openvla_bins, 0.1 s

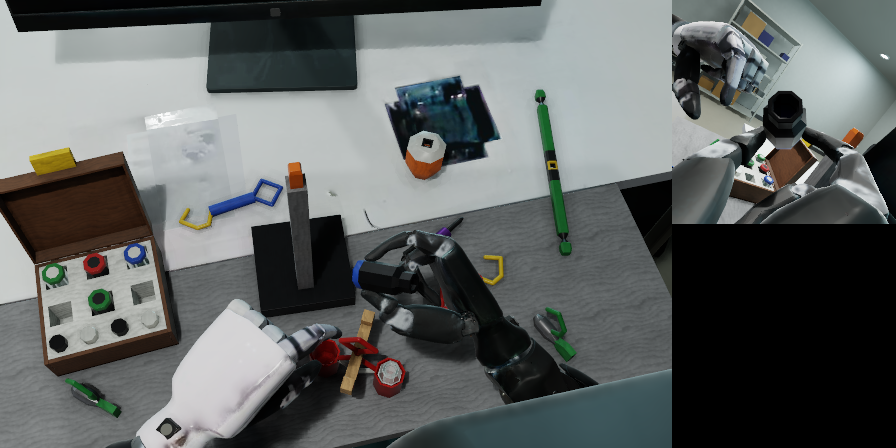R 33 47 672, -98 -6 -20, 9 -99 -11, 25, tips 3 88 173, 5 137 185, -7 91 119, -27 92 121, -46 95 119. L -12 117 665, 72 -2 70, 42 -79 -46, 35, tips 14 101 164, 16 159 170, 22 103 108, 41 105 108, 58 110 104. Camera 868, 0 -48 -88

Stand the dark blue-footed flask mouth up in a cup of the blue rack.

125 134 134 144 144 125 38 128 128 128 128 128 128 128 128 128 128 128 128 128 128 128 129 128 128 128 128 128 92 128 128 128 128 128 128 128 128 128 128 128 128 128 128 128
